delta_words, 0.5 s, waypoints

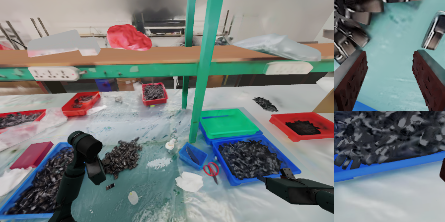R 427 508 203, 2 76 65, 100 0 -3, 86. L -328 583 252, -7 100 1, 61 5 -79, 34. Base. Camera 645, -1 61 79, 100 1 0

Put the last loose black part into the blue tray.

R right 0 L right 36 down 8 near 32 tipnear 1 cw 6 tipright 4 open 1 B500500500
